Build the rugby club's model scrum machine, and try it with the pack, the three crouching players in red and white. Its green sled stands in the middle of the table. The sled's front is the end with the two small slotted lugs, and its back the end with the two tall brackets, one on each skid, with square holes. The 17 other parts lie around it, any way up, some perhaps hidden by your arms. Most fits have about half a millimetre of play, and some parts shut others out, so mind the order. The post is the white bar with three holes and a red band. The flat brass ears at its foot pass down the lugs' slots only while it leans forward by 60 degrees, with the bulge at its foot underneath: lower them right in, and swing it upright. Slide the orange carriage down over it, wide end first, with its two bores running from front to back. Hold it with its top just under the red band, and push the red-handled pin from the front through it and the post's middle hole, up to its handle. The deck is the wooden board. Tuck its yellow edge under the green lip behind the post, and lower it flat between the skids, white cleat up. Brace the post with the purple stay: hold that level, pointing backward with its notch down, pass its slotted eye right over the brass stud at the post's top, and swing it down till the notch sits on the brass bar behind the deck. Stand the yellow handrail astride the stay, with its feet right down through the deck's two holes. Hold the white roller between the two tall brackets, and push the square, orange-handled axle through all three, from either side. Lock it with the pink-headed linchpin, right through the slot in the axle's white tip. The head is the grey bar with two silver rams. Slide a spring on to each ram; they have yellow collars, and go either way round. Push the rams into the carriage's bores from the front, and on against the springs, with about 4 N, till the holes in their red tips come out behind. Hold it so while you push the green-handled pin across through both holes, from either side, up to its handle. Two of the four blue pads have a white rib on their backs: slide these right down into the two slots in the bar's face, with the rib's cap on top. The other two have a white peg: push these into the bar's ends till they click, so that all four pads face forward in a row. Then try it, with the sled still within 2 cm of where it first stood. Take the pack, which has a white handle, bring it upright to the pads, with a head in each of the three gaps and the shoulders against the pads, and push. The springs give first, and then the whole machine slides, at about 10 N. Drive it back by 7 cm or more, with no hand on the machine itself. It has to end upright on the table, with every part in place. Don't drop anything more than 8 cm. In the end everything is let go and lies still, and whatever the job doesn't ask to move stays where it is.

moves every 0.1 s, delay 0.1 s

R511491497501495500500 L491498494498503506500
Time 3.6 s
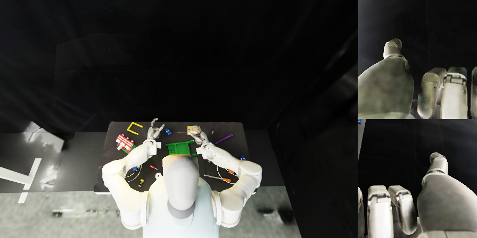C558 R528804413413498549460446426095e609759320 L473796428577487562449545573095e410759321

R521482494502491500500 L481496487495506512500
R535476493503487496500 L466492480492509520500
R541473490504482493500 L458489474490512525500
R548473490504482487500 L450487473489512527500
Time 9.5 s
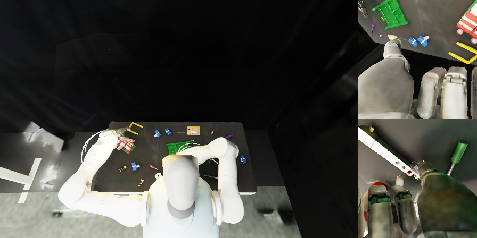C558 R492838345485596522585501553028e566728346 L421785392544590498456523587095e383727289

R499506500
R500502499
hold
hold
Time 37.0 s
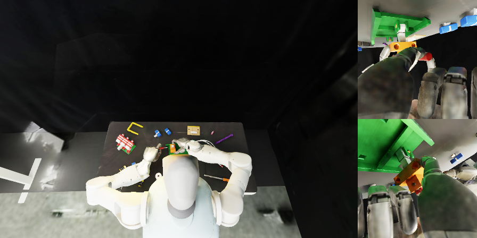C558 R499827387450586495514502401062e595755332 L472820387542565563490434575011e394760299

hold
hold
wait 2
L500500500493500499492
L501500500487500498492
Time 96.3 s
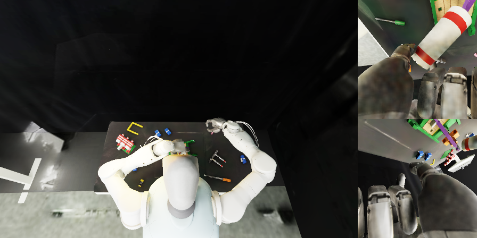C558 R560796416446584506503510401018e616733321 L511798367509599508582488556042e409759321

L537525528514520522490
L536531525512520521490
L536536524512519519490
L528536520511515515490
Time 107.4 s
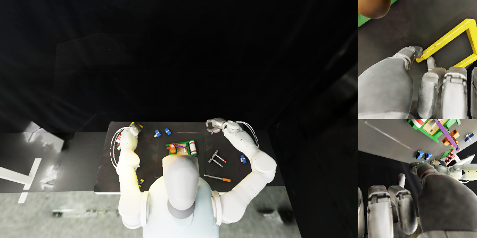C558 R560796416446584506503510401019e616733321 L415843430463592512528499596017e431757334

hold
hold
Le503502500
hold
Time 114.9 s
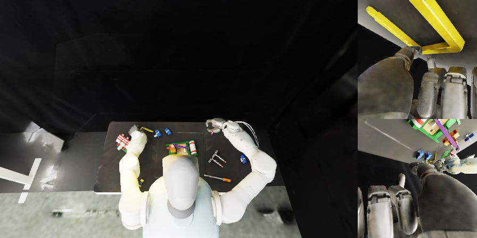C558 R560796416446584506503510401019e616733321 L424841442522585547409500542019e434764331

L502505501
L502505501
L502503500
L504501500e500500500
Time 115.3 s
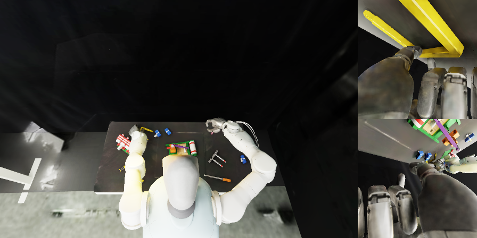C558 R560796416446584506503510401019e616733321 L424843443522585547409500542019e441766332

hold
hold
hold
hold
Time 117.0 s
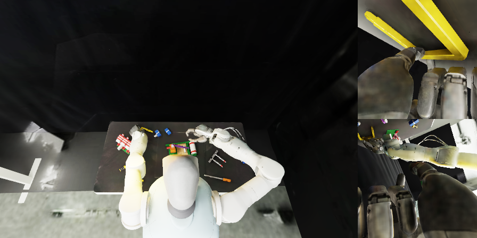C558 R521769381422561488539533414019e621731313 L425843442522586547409500542010e441766332

R497487486505495503500
R508488496502498501500
R507493500
R502498500
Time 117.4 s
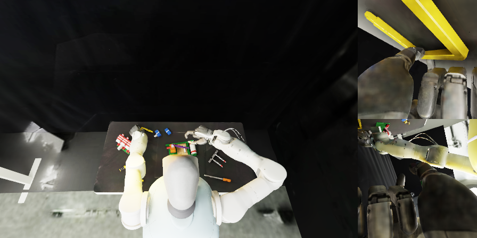C558 R520764376420559486543539419019e623731311 L425843442522586547409500542010e441766332

hold
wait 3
L500495500
L500490500
L494485499
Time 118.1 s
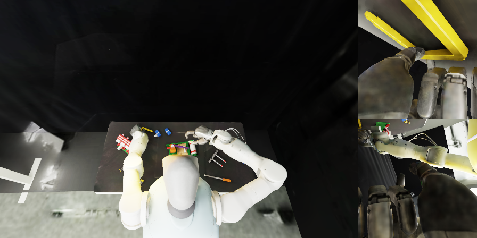C558 R521764376420559486543539419019e623731311 L426842442522586547409501542010e436765332

L498483499
L505475495500503497493
L513468491499507494493
L520460484497510491493
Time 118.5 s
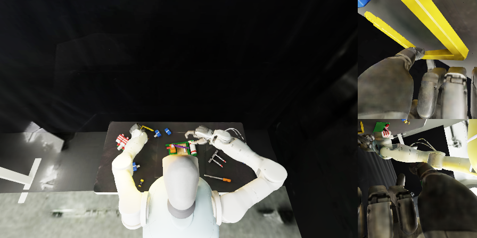C558 R521764376420559486543539419019e623731311 L429833441527585545411504546010e422759329

L531456479496514487493e460467485
L534457477496516486493e467469486
L537460476496516486493
L540464475495517484493
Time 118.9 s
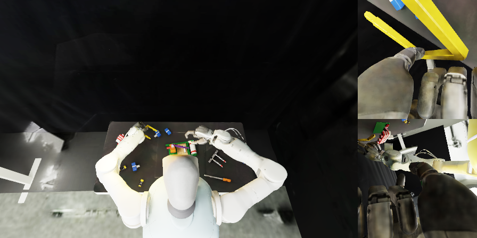C558 R521764376420559486543539419019e623731311 L444815431552580531426524563010e406747323

L541466475495518484493
Re500505499 L542468474495518484493
Re500506499 L543470473495518483493
L544472473496519483493e499491501
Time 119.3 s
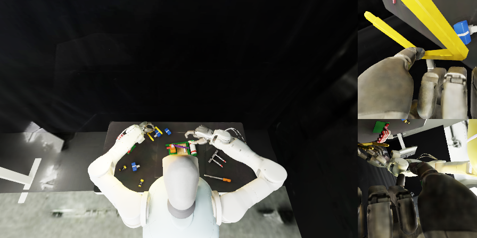C558 R521764376420559486543539419019e623732310 L463801419576565507454545577010e401743319

L545474473496519483493e502492505
L546475473495519483493
L547478472494519483493
L547480472495519483493
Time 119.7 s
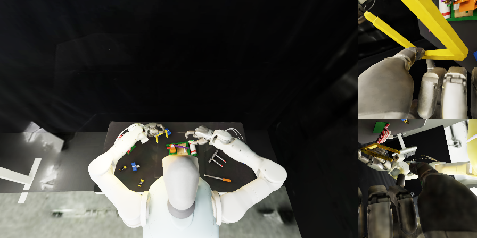C558 R521764376420559486543539419019e623732310 L483789406588543478492559581010e402742321

L548482471495520482493
L549484471494520482493
L549486471494520482493
L543490475495517484493
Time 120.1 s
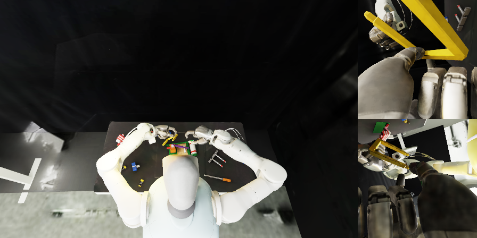C558 R521764376420559486543539419019e623732310 L503781393585516449531562572010e410746327

L537493478496515487493
L526496484498511491493
L518498489498507494493
L508499495499503497493
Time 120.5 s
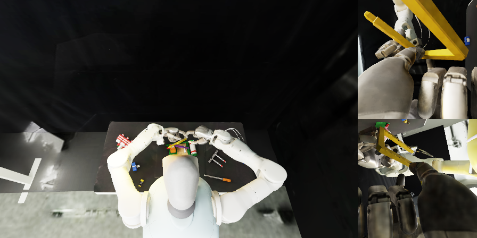C558 R521764376420559486543539419019e623732310 L516778384574498433555558560010e420751332

L503499499
hold
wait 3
R492505500501501500500
R484511499
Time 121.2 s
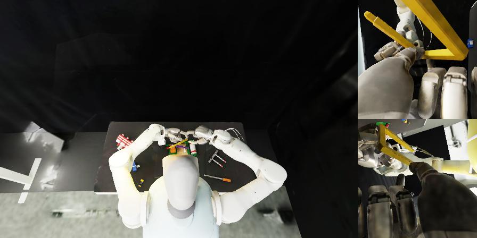C558 R520764376420559487543540419019e623732311 L518778383573497432557558559010e422752333

R482512497
R485510497
R488508497
R491506498
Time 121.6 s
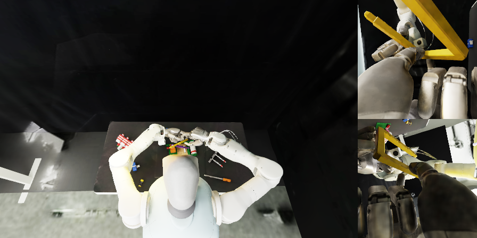C558 R514769376420559488542540419019e620734314 L518778383573497432557558559010e422752333

R495503499
hold
hold
hold
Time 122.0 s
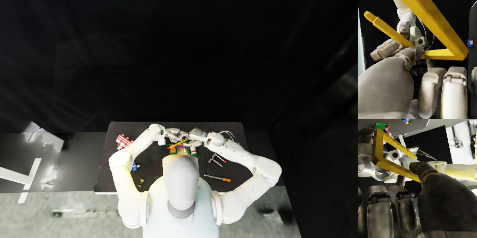C558 R512770375420559488542540419019e620734315 L518778383573497432557558559010e422752333

R500500500500500501480
R500500500500500501480
R500500500500500500495
R500500500500500500495
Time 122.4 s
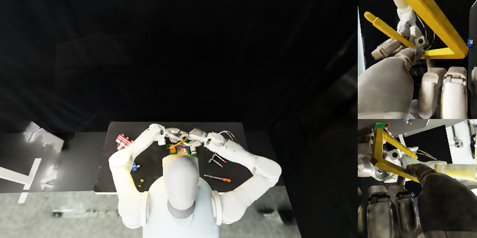C558 R512770375420559488542540419008e620735315 L518778384573497432557558559010e422752333

R500500500500500500495
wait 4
L500500500500500500515
L500500500500500500515
L500500500500500500510
hold
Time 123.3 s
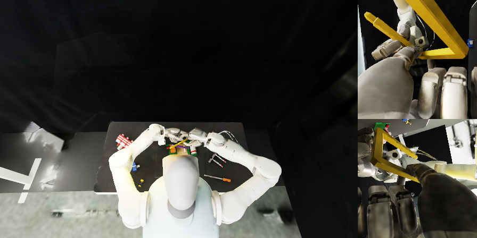C558 R512770375420559488542540419008e620735315 L518778383573497432557558559019e422751333

hold
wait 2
L492500504
L484499507
L483498508
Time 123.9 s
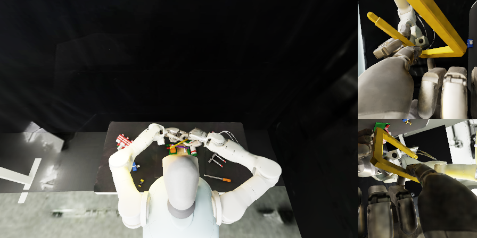C558 R512770375420559488542540419008e620735315 L515778384573497432557558559020e422751333

L484497507
L491498504
L497500502
hold
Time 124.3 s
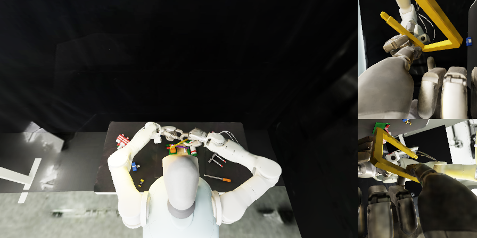C558 R512770375420559488542540419008e620735315 L510777387573497432557558559020e421750333

Le500495502
Le500495502
hold
hold
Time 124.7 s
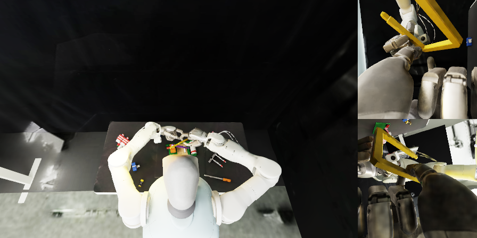C558 R512770375420559488542540419008e620735315 L510777387573497432557557559020e421750333

hold
hold
hold
hold
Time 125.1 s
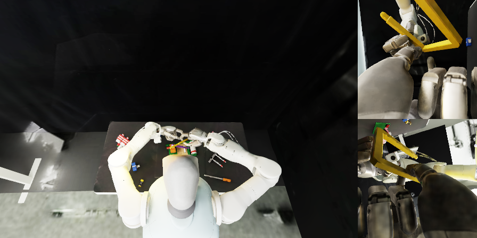C558 R512770375420559488542540419008e620735315 L510778387573497432557558559020e421749333

hold
R506490493492503505495
R512480486485506510495
R520473485476508513495
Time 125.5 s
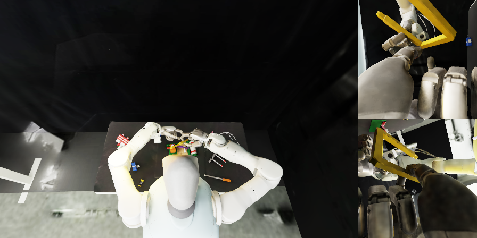C558 R513767373416553485537536414008e622734312 L510777387573497432557558559020e421749333

R524468485469509516495
R525469490468510516495
R525472494468510516495
R525474497468509516495
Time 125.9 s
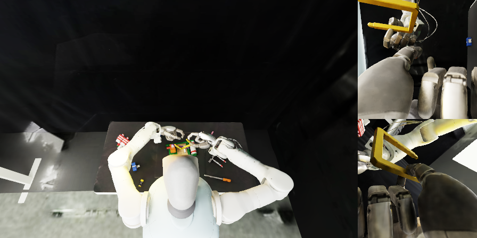C558 R523753367404522481520499402008e628733298 L510777387573497432557558559020e421749333

R524477500468508515495
R523479503468508514495
R522481505468508514495
R522483507468508515495
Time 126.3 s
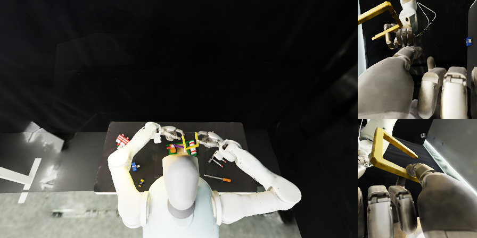C558 R532743367401491490513455412008e632732287 L510777387573497432557558559020e421749333

R522485509467508515495
R520488511466508516495
R520491513465509517495
R519495515463510518495
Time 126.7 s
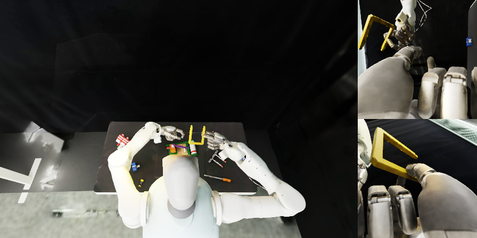C558 R540737371405470510518423439008e633732280 L510777387573497432557558559020e421749333

R518498518462510519495
R515505519462510519495
R513509520462511519495
R508514519464511519495
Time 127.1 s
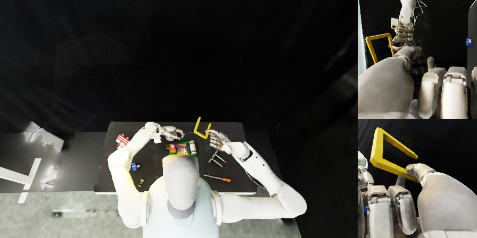C558 R549736381423460551541409491008e633731279 L510777387573497432557558559020e421749333

R504519518466512518495
R500526517469512517495
R496529515472511517495
R491537513473512517495
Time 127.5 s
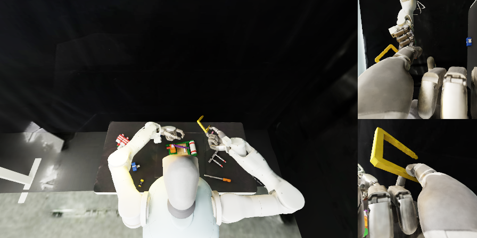C558 R551745389445474580567429523008e632732284 L510777387573497432557558559020e421749333

R487543512473513516495
R482550508475512515495
R477554504478512515495
R472557499482511514495
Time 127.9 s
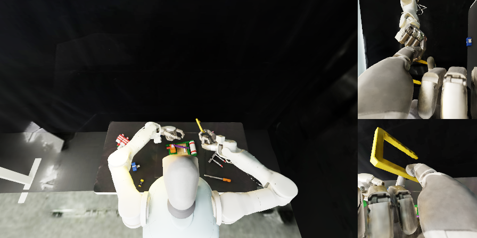C558 R547762394464495593584456530008e630734293 L510777387573497432557558559020e421749333

R469560495484509512495
R466561491487508511495
R463561488490508510495
R461560484492506510495e475542522
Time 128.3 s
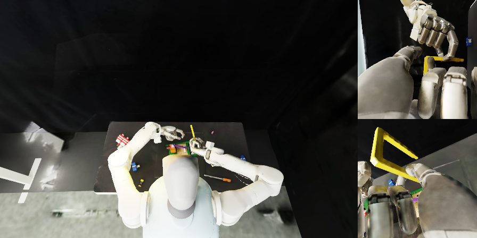C558 R532792392479513597596483523008e622744308 L510777387573497432557558559020e421749333

R461559481494505509495e472547515
R465552481496503507495
R467544482498502506495
R477531488499501504495
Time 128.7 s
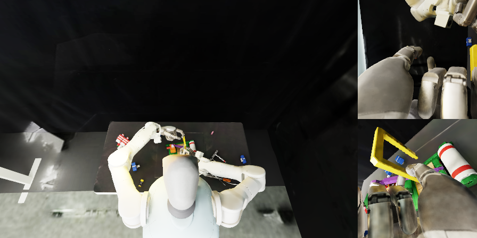C558 R517816385484518597598496517008e612760315 L510777387573497432557558559020e421749333

R485521491
R494509496
R498502499e499506496
Re500504496
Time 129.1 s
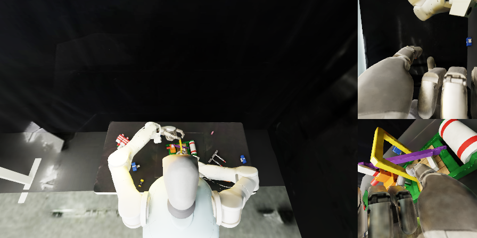C558 R511823382484519597599499517008e606767317 L510777387573497432557558559020e421749333

hold
hold
hold
hold
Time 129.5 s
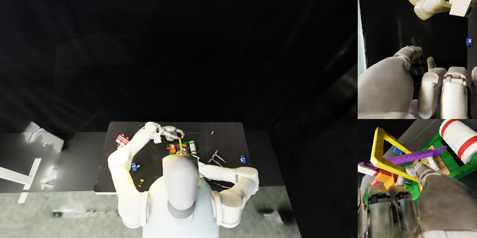C558 R511823382484519597599499517008e606768316 L510777387573497432557558559020e421749333

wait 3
R500502499501499501495
R500503499501498502495
R500506499500497501495
R500507500500497501495
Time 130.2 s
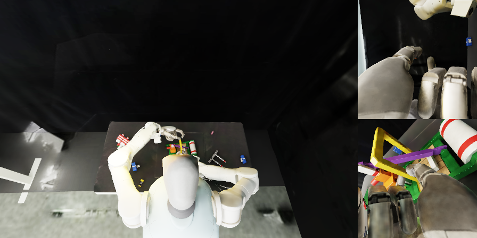C558 R512824382482517597598500519008e606768315 L510777387573497432557558559020e421749333

R500508500
R499508499
R499505499
hold
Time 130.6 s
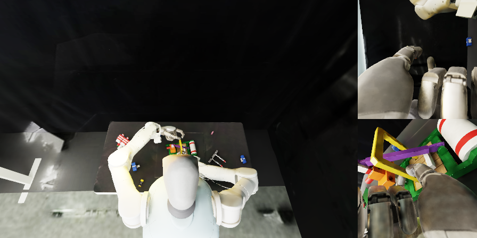C558 R512827382480517596598501520008e605769315 L510777387573497432557558559020e421749333

hold
hold
R498504499
R498508499
R499505499
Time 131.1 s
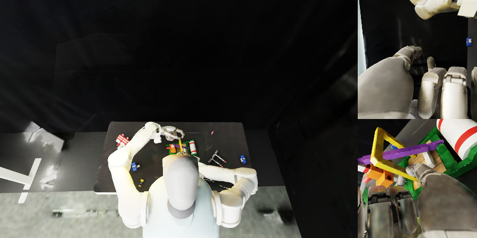C558 R512829382480517596598501521008e605770315 L510777387573497432557558559020e421749333

hold
hold
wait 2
R499501500
hold
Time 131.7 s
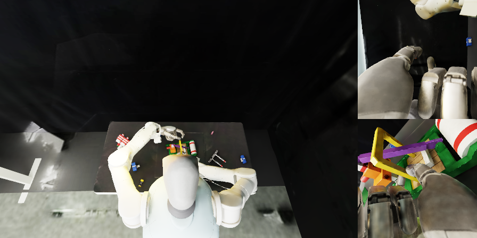C558 R511830382480517596598501520008e604770315 L510777387573497432557558559020e421749333

hold
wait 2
R500501500500500499515
R500501500500500499515
R500501500500500500510
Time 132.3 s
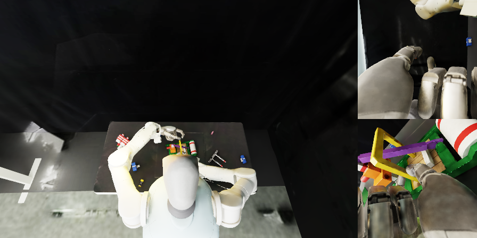C558 R511830382480517596598500521012e604770315 L510777387573497432557558559020e421749333

hold
hold
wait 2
R502495493
R504490487
